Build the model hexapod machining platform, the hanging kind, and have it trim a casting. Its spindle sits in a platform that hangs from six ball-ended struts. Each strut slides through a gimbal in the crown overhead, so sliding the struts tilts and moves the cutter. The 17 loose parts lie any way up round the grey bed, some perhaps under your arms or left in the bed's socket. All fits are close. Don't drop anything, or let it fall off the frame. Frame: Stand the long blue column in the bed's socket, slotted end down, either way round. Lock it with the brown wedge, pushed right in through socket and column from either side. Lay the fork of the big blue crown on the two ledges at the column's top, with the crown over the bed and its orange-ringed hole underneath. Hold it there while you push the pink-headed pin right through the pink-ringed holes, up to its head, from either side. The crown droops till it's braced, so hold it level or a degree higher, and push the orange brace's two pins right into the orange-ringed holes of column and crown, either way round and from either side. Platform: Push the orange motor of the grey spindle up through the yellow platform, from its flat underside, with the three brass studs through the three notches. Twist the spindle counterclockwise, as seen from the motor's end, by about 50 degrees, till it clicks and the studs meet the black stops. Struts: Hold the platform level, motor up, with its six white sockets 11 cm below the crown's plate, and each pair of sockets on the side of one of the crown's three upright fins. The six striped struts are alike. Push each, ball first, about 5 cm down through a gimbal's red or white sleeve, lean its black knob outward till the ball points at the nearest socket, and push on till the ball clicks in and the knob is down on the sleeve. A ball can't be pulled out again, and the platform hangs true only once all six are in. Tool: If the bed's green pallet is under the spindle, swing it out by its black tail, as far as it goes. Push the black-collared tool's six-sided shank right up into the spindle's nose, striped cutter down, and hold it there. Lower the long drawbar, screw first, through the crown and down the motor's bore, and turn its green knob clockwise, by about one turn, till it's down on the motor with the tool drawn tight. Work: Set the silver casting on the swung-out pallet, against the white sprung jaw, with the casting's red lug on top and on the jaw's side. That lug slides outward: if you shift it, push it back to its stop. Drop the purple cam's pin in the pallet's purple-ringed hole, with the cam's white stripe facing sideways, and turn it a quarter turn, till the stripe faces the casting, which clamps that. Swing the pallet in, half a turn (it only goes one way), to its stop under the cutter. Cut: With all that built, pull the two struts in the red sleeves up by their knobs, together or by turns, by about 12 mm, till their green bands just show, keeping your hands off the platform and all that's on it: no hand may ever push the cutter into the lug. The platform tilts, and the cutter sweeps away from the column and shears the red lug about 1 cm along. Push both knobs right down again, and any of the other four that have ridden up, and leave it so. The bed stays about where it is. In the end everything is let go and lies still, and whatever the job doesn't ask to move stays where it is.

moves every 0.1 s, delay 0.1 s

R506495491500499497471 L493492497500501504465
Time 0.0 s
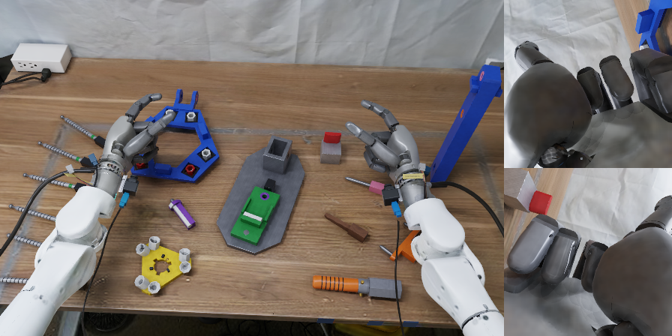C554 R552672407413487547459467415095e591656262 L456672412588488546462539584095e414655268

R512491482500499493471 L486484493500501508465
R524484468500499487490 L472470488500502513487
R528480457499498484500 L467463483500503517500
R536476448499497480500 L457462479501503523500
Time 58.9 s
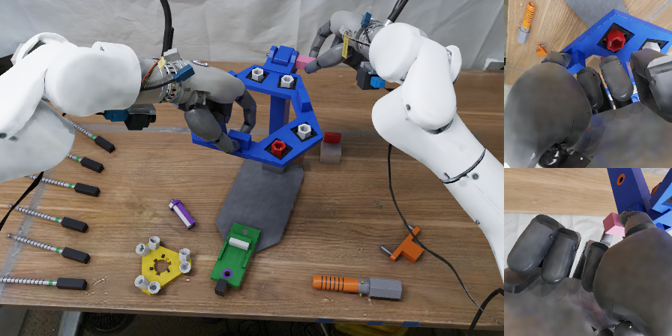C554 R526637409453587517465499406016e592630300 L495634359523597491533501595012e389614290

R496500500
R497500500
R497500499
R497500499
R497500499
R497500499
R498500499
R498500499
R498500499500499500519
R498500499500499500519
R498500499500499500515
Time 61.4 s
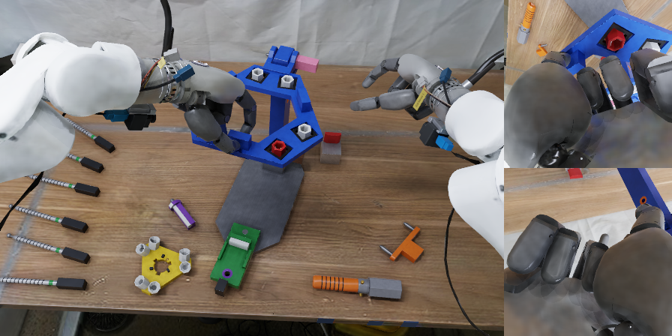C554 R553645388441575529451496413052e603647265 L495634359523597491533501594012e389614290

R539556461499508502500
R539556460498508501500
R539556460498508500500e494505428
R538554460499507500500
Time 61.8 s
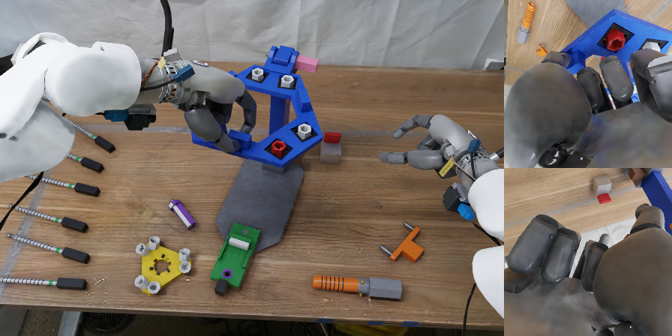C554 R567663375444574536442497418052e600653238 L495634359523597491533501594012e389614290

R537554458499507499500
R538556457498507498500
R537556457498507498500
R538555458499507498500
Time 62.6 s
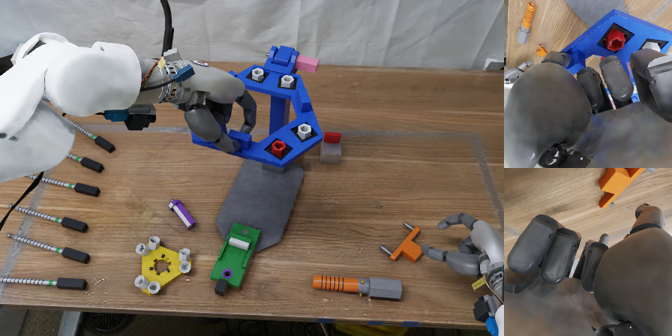C554 R589696351453576545431500427052e592649206 L495634359523597491533501594012e389614290

R496518502
R496510503
R498504502
R498502501
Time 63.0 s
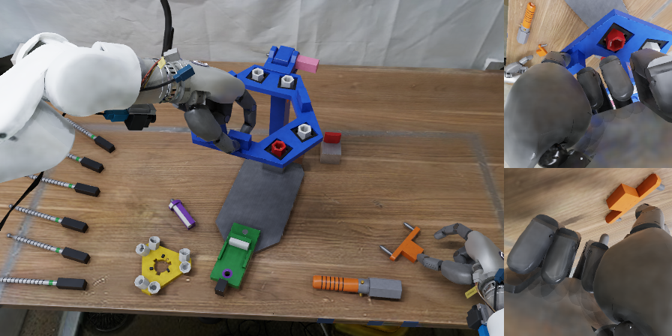C554 R589703351453577544431500428052e591650207 L495634359523597491533501594012e389614290

hold
hold
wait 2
R497510503
R493519506
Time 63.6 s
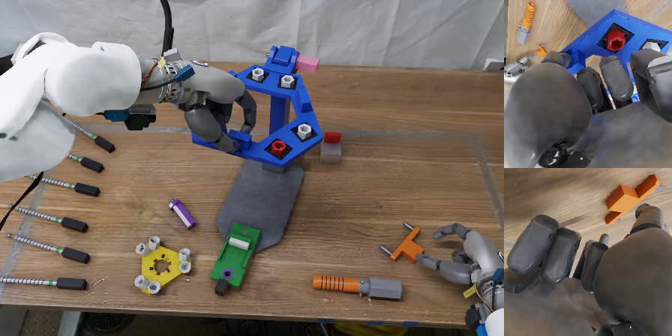C554 R588704351454577545431500428052e591651208 L495634359523597491533501594012e389614290

R491523507
R491521507
R494514506
R495509504
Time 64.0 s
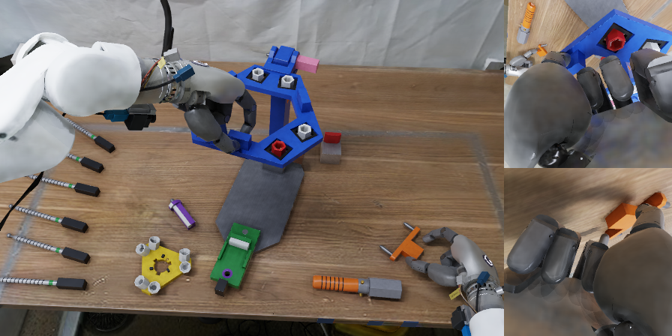C554 R585712354454577544431500428052e589653211 L495634359523597491533501594012e389614290

R498504503
R498502501
R499500500500499500460
R499500500500499500460
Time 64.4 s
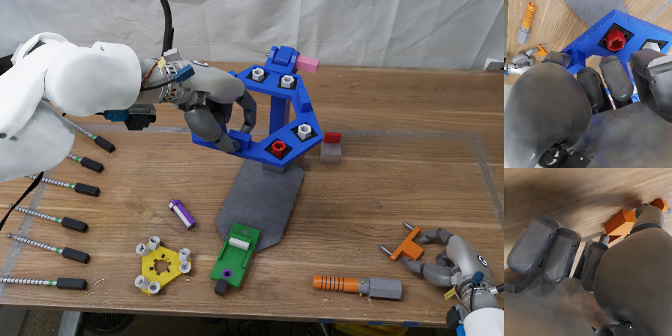C554 R585713354453577544431500428041e589653212 L495634359523597491533501594012e389614290

R501500500500500500473
R501500500500500500474
R501500500500500500474
hold
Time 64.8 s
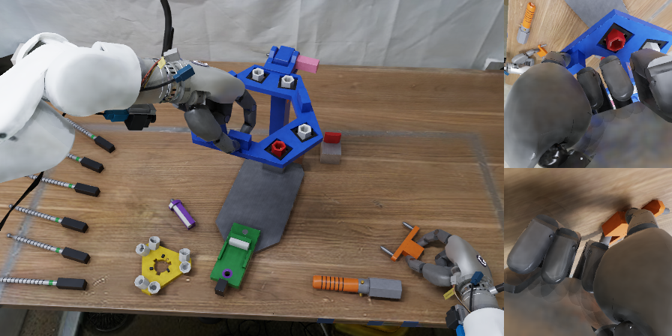C554 R584713354453576544431500428029e589653212 L495634359523597491533501594012e389614290

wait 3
R500490500
R500479500
R492464508497498502490
R485457514493496505490
R474450528489494507490
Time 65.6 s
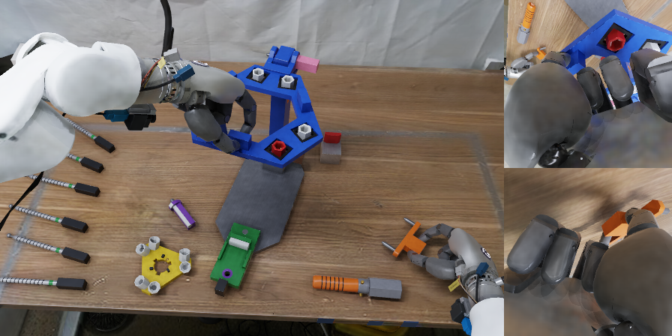C554 R583706355450578539432494427029e591653214 L495634359523597491533501594012e389614290

R468448537485492509490
R462445543485491510490
R463443545486491510490
R465446544486491510490
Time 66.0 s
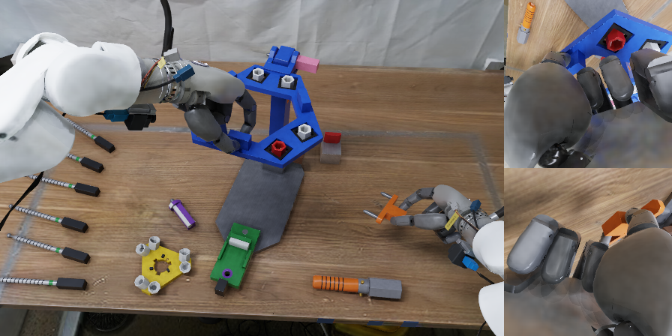C554 R569688367434575511445462426029e601652242 L495634359523597491533501594012e389614290

R468449543486492509490
R469451542486492508490
R469452541486492508490
R469453540485493508490
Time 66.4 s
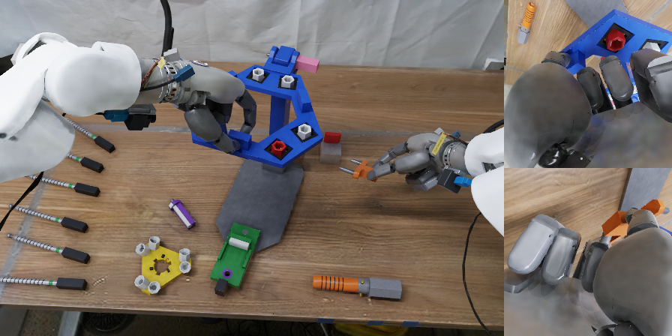C554 R557675379425565489458441431029e604642272 L495634359523597491533501594012e389614290

R469453539485493509490
R469455537486493509490e484441566
R470458535487493508490e479438559
R477466530490495505490
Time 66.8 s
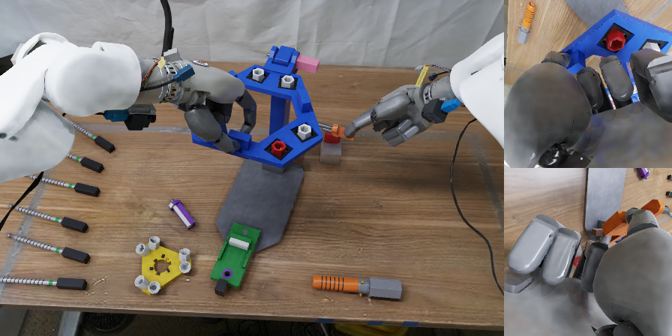C554 R545660391419549467475421444029e600624299 L495634359523597491533501594012e389614290

R478471525492496504490
R478481516495497503490
R480488511498498501490e486475516
R485495505e495482508
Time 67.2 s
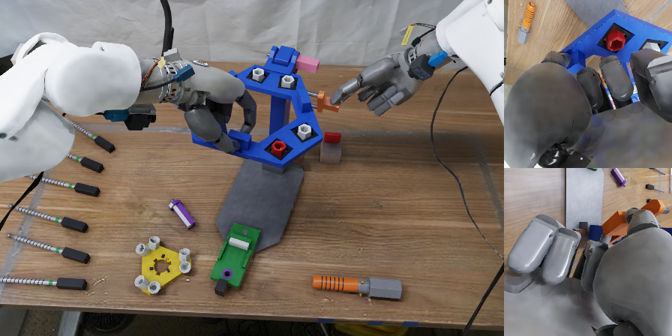C554 R537651399418540459482414451029e591610312 L495634359523597491533501594012e389614290

R493499503
R499500503
R498500501
R497501500
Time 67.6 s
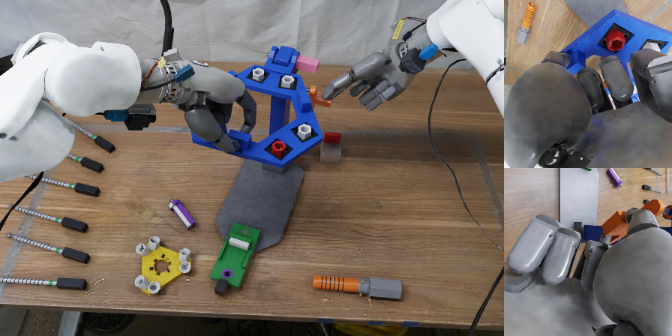C554 R535651401418540459482414452029e590605314 L495634359523597491533501594012e389614290

R497501500e503494500
R498501499e503494500
R502501500
hold
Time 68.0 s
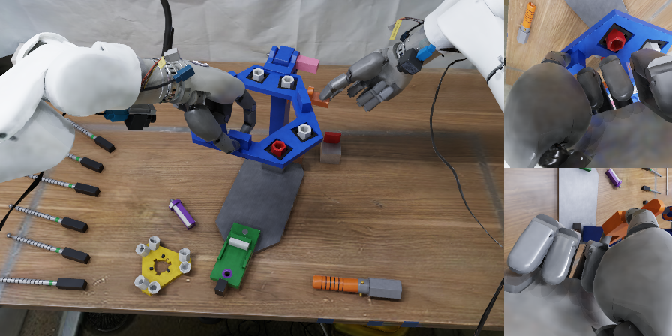C554 R535651401419541459481415451029e590604314 L495634359523597491533501594012e389614290

R498499499
R498499499
hold
hold
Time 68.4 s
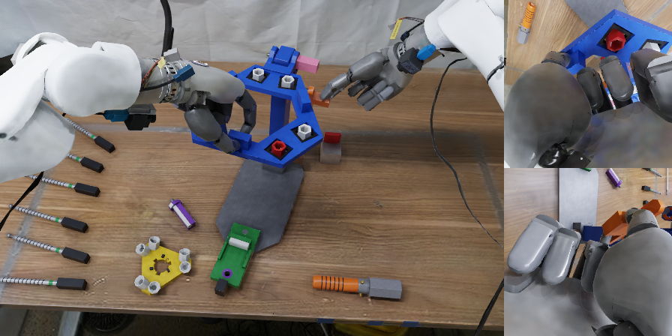C554 R534651401419541458482414451029e590604314 L495634359523597491533501594012e389614290

hold
hold
R498500500500501499490 L500498500
R495501501499501497490 L500497500499500501491
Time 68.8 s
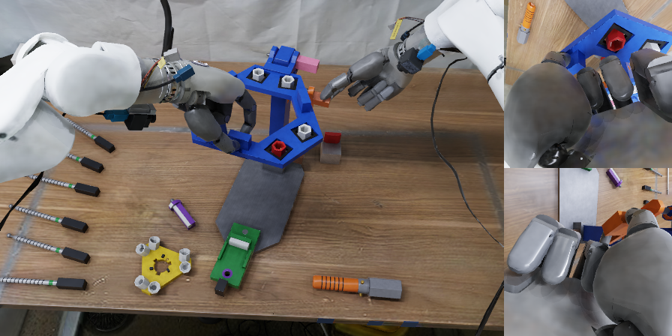C554 R534651401419541459481415452029e590604314 L495634359523597491533501594012e389613290

R494500500499501497490 L500497500
R494499500499501498490
R496500500e501491501
R497501501e502490501
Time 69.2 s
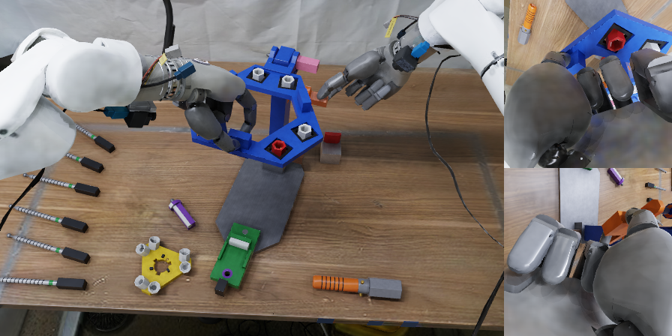C554 R532651401419542459479414453029e589602315 L495633359522597490533502594012e390613291

R499500502
R498499503
R494499502
R492500501
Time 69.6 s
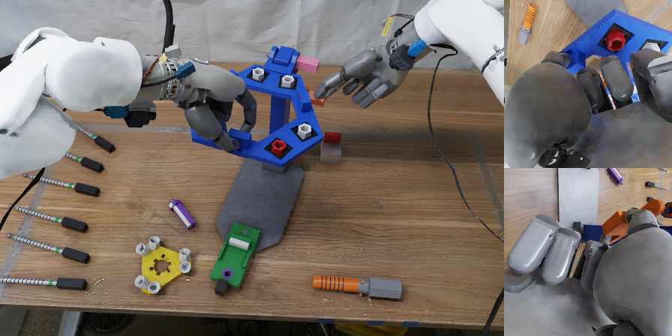C554 R531651402419543460478415453029e589600316 L495633359522597490533502594012e390613291

R492500501
R492500501
R492499501e497493502
R492499501e497492502
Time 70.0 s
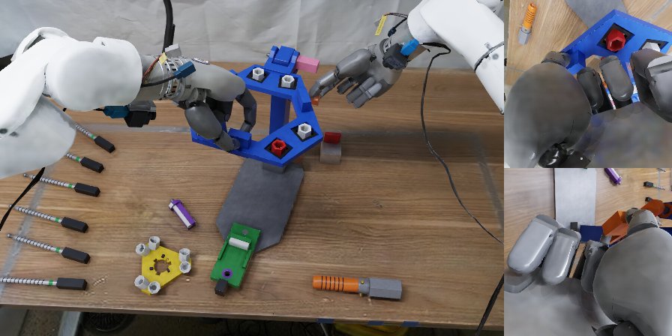C554 R528651402419543460478414453029e587600316 L495633359522597490533502594012e390613291

R493499501
R493499502
R491499502
R491499502
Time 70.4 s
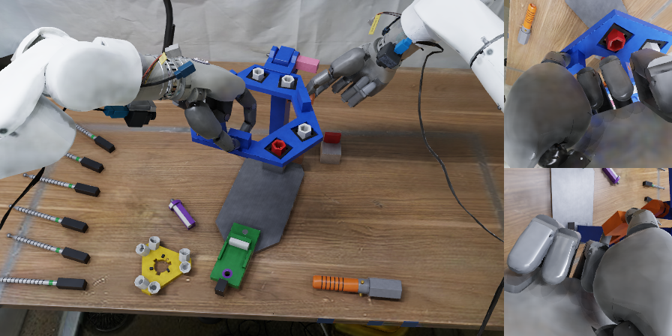C554 R526651403419543460478414453029e585598317 L495633359522597490533502594012e390613291

R491499502
R491499502
R492499501
R493499501
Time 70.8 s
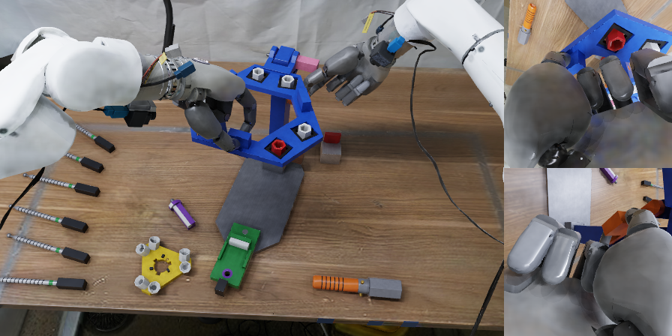C554 R524651404419543460478415453029e583598318 L495633359522597490533502594012e390613291

R494499501
R494499500
R495499500
R496500499
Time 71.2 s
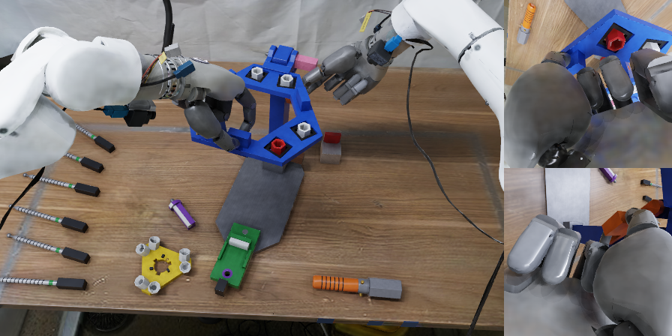C554 R523651404419543460477414453029e583597318 L495633360522597490532502595012e390613291

R496500499
R496499499e500496501
R496499499e500495501
R500500500500500500490 L500500500
